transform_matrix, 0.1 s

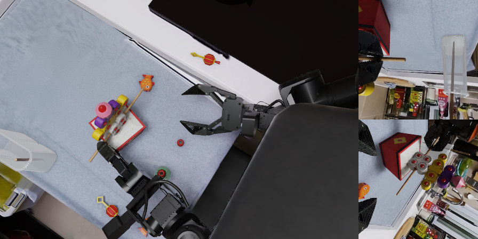R 296 -158 113, 89 39 -22, 45 -77 45, 71. L 408 37 121, 92 -18 -34, 34 0 94, 5. Camera 176 27 926, 12 -19 -97, -84 -55 0
right matrix: -0.010 0.450 0.893 0.296 0.498 -0.772 0.395 -0.158 0.867 0.449 -0.216 0.113; gripper: 0.071
left matrix: 0.171 0.345 0.923 0.408 0.983 0.002 -0.183 0.037 -0.065 0.939 -0.338 0.121; gripper: 0.005

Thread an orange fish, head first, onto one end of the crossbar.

right matrix: -0.145 0.441 0.886 0.344 0.708 -0.580 0.404 -0.159 0.692 0.685 -0.228 0.115
left matrix: 0.170 0.344 0.923 0.408 0.983 0.004 -0.183 0.037 -0.066 0.939 -0.337 0.121; gripper: 0.000
